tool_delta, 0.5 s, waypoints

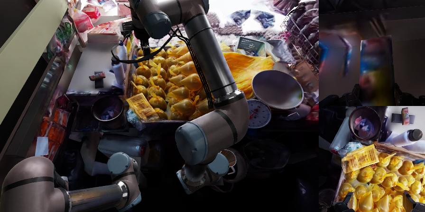R -83 509 619, -5 98 19, -22 -20 96, 82. L -748 928 -100, -85 53 -5, -3 -13 -99, 58. Camera 1177, -2 85 52, 100 3 0

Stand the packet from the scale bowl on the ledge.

R500500500500500500501 L515502549496499507460
